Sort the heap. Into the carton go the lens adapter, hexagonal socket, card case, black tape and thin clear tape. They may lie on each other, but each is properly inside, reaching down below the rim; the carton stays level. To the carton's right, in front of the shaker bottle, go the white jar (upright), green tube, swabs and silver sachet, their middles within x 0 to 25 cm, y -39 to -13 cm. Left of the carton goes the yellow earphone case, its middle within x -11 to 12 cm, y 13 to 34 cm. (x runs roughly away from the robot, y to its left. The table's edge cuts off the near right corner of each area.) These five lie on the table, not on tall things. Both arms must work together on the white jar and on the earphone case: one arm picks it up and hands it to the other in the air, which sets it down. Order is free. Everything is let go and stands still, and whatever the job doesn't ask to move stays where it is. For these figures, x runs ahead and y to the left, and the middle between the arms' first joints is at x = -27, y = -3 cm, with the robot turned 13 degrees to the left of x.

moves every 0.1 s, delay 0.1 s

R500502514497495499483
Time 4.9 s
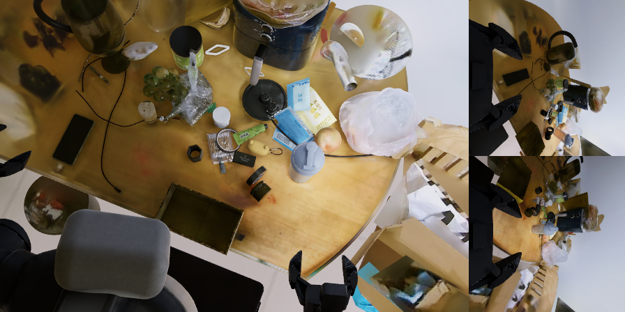C576 R550797271510557581599497489093e497758152 L366800341555559559573500432092e359780226

R500505528493490498483
R499504546491484496486
R498506555488480495494e615508553
R496506555487478494500e611491564
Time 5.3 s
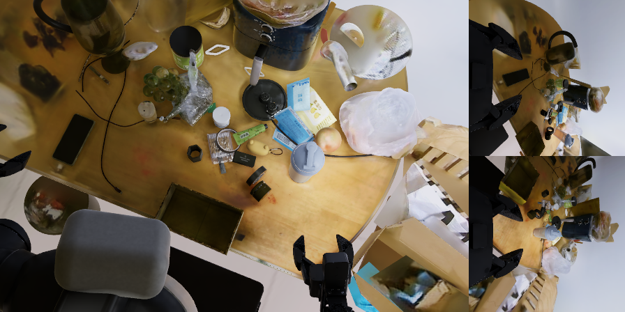C576 R549801283499568574600495506076e522763161 L366800341555559559573500432092e359780226

R496508550487477494500
R490512541488480495500
R488515535488483495500
R482519526490485497500
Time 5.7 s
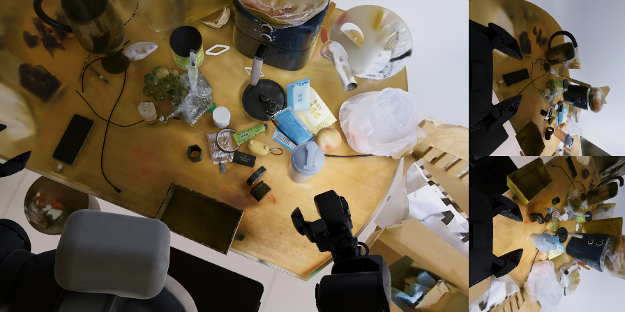C576 R545805302484580557593492537075e557755187 L366800341555559559573500432092e359780226

R482519520491487497500
R473524510490486497500
R470524507491485496500
R467528503489484496500
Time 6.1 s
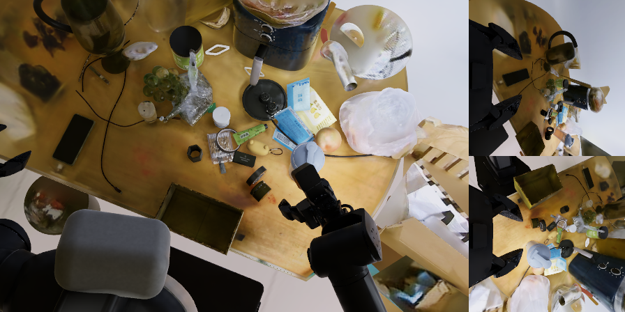C576 R536815308478588541583494556075e565751207 L366800341555559559573500432092e359780226

R465530503488483496500
R473529505493488498500
R481528506497494499500
R492518502498498499500
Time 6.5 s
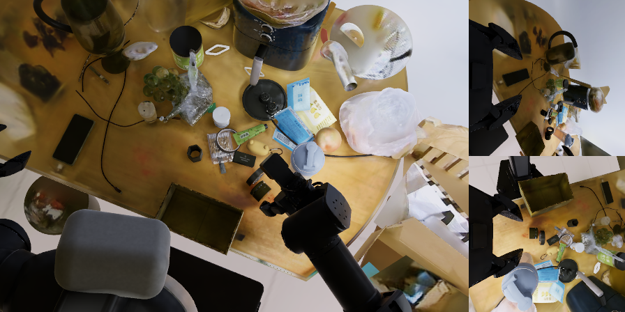C576 R524826310476594526571499571075e565753221 L366800341555559559573500432092e359780226

R495506500
hold
hold
hold
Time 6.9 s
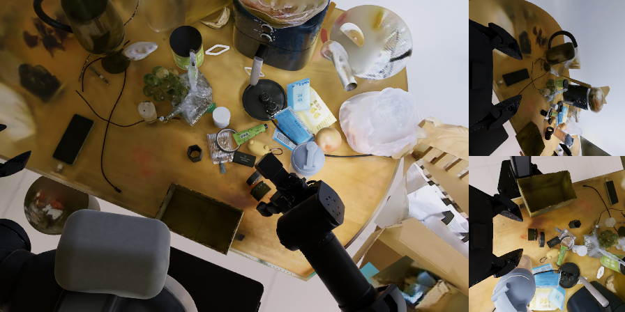C576 R523829310476594524570500572075e563755223 L366800341555559559573500432092e359780226

R497515504
R492530507
R487542506
R486545507
R490537505
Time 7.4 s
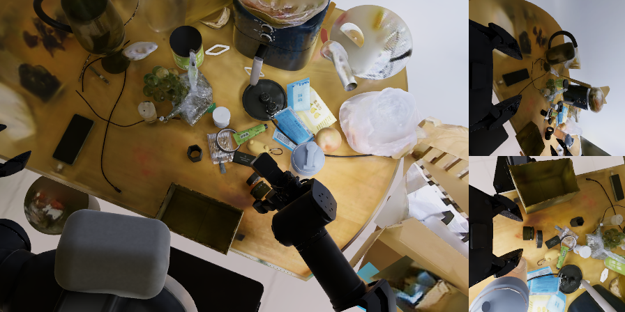C576 R520841314476594525570499572075e560760225 L366800341555559559573500432092e359780226

R492527502
R496518502
R495515502
R497512501
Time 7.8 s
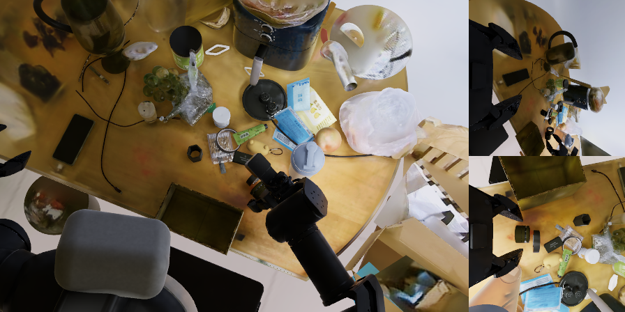C576 R517851316476594524570499572075e556765228 L366800341555559559573500432092e359780226

R497509501
R498505500
R498502500
hold
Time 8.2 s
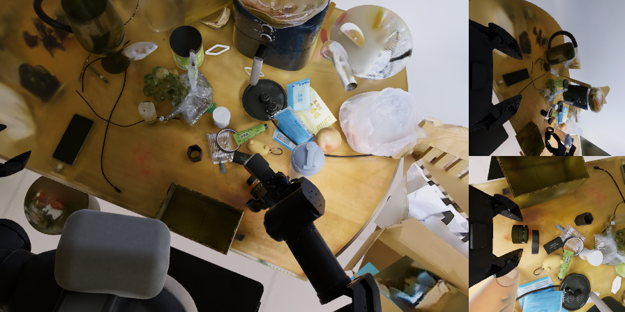C576 R516854316476594524570500572075e555766228 L366800341555559559573500432092e359780226

hold
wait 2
R500501500500500500460
R500501499500500500460
R500500499500500500460
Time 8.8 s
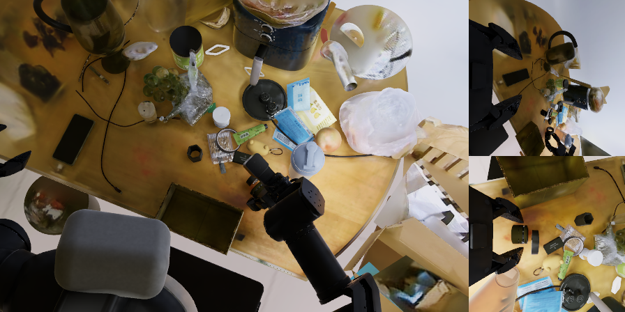C576 R516854316476594524570500572061e555766228 L366800341555559559573500432092e359780226

R500500500500500500460
R500500500500500500460
R500500500500500500460
R500487500
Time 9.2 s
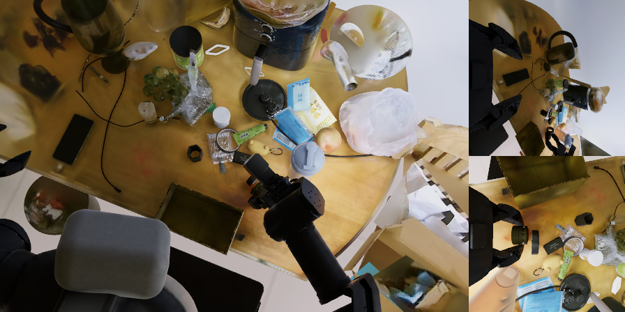C576 R516854316476594524570500572054e555766228 L366800341555559559573500432092e359780226

R500475500
R494459501
R489449499
R484456498
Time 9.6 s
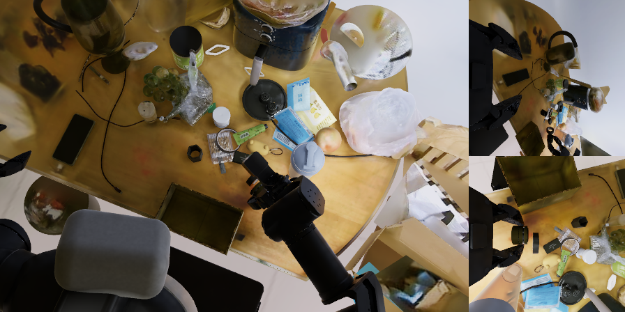C576 R515844314476594523570500571054e556764229 L366800341555559559573500432092e359780226

R485467499
R491483499
R496492503
R500498503
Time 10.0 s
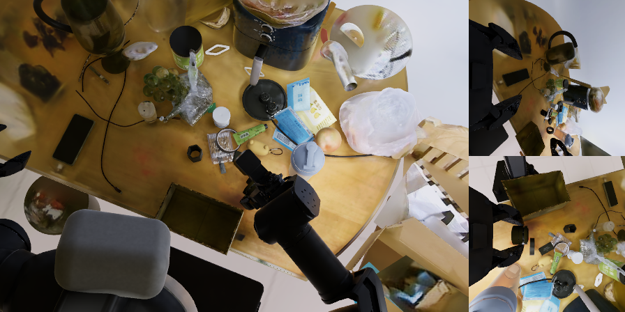C576 R511833312476594523570500572054e557763230 L366800341555559559573500432092e359780226

R500498502
R500498502
R500498502
R500498502
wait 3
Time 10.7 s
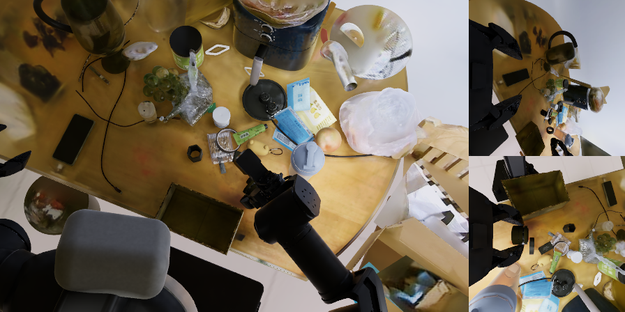C576 R511833313476594524570500572054e557763230 L366800341555559559573500432092e359780226

hold
R498498499500503500490
R495496497500507500490
R491494496500509501490
R489493495500510501490
R493492497500510500490
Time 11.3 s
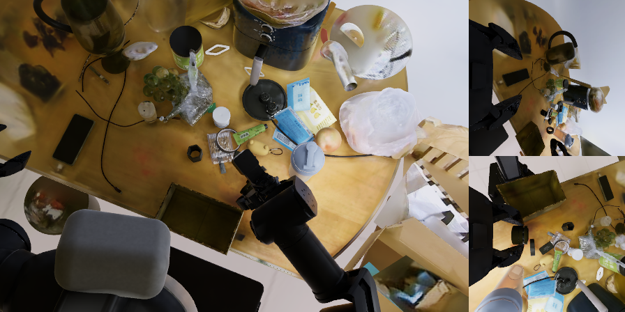C576 R508832311478594526576500565054e554766231 L366800341555559559573500432092e359780226

R496491498500511500490e507488509
R498490498500512500490e503494505
R497492497500512500490
R495494496500513500490
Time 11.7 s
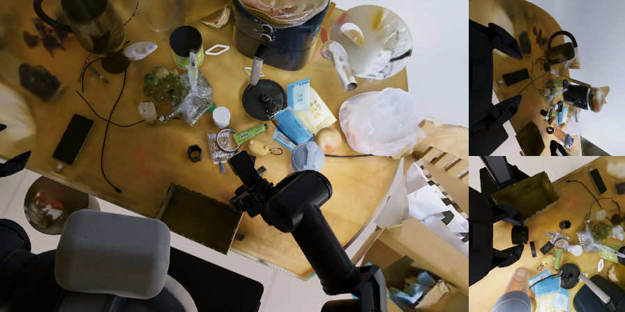C576 R506828310482594529585500553054e556763233 L366800341555559559573500432092e359780226

R491496494499513501490
R489496492499516501490e509491495
R489495491499519500490e513488492
R485494482498522498490
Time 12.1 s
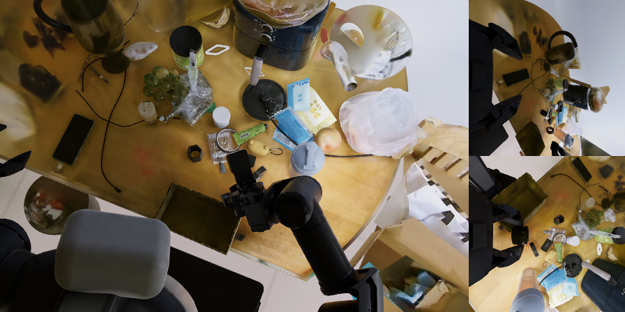C576 R502825310489593534595500531054e554766232 L366800341555559559573500432092e359780226

R476492481499525500490
R471497478499522501490
R472500480499519501490e497504498
R477503484499516501490e511485510
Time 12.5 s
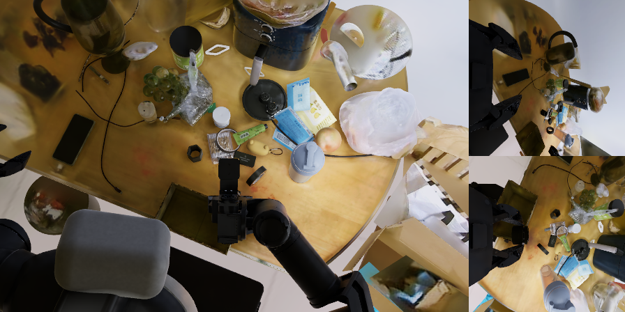C576 R494822304502594535600500495054e553768229 L366800341555559559573500432092e359780226

R486504487499513499490
R490507490500515499490
R490509491500516499490
R492526490499509498490e500486527
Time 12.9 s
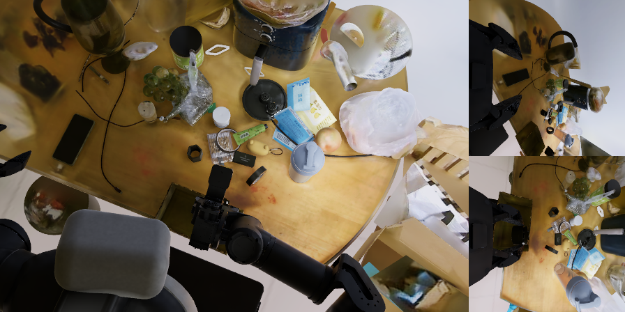C576 R488824300509594533595502468054e556762235 L366800341555559559573500432092e359780226

R494540493500502498490
R497550493
R499551494
R500540496
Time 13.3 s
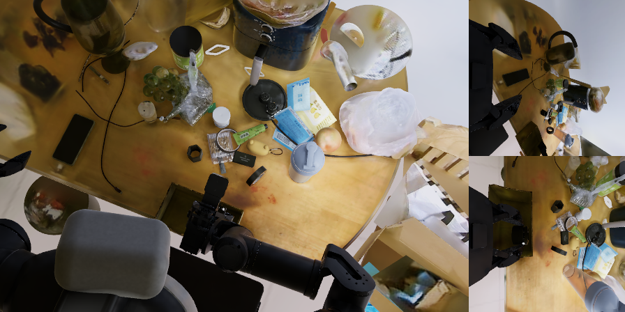C576 R486839299512594533593501463054e554762240 L366800341555559559573500432092e359780226

R501528496
R500519498
R500516498
R499513497
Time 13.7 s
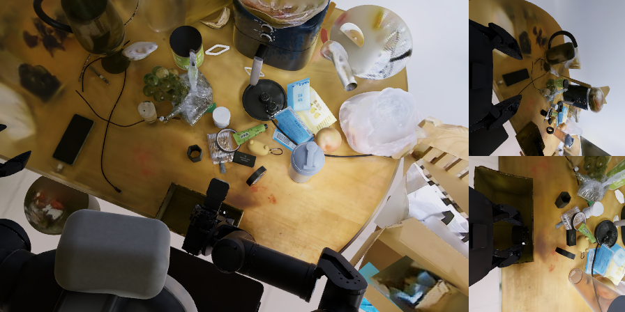C576 R486849299513594532593500463054e552765239 L366800341555559559573500432092e359780226

R499510498
R499505498
R499502499
hold
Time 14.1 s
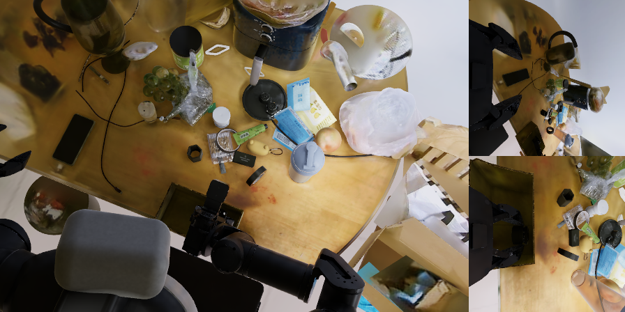C576 R486852298513594532593500463054e551766239 L366800341555559559573500432092e359780226

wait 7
R500500500500500500514
R500500500500500500509
R500500500500500500507
hold
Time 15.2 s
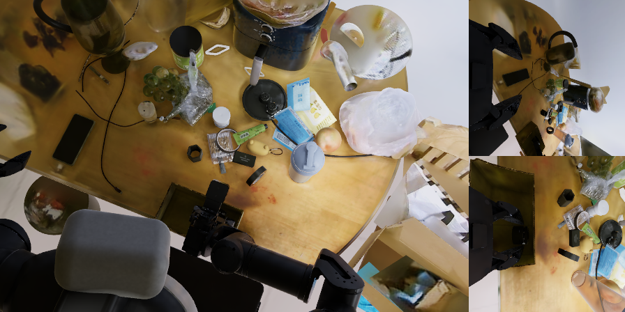C576 R486852298513594532593500463061e551766239 L366800341555559559573500432092e359780226

hold
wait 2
R501486500
R501471500
R500454503
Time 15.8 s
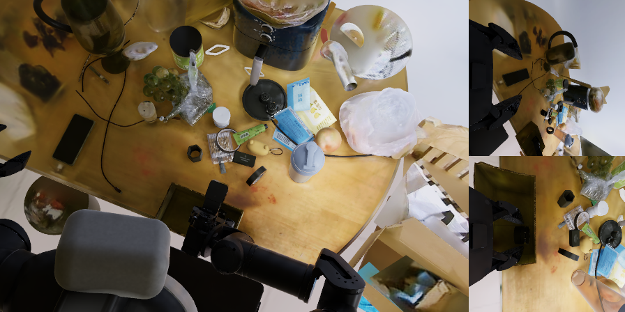C576 R485849297512594531593500463061e552765240 L366800341555559559573500432092e359780226

R499446504500499500500
R495456515499497501500
R493470526497496501500
R487485543496496501500
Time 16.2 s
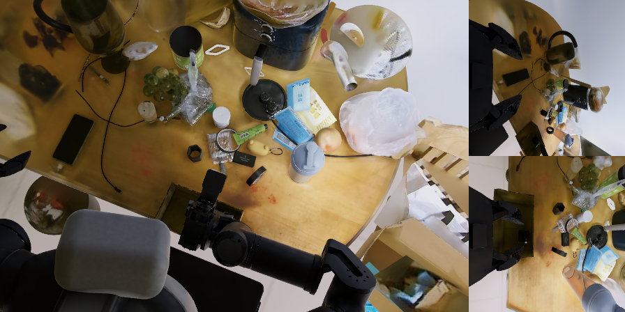C576 R484832300511595529594500466061e554759245 L366800341555559559573500432092e359780226

R482494557497496501500
R481498561496496501500e473481551
R481499561496496501500e469477551
R484501560496496500500
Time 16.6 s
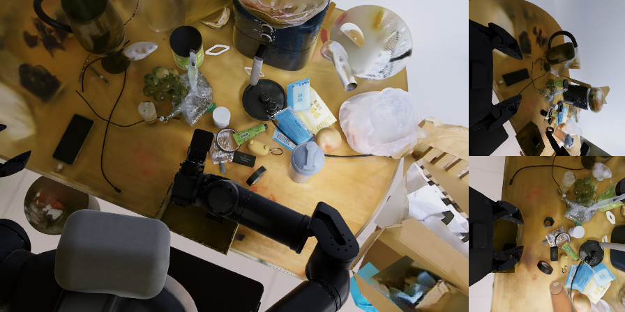C576 R475830321506597522596500473061e544754262 L366800341555559559573500432092e359780226

R484505555495495501500
R491512539497498500500
R499517525
R501514508
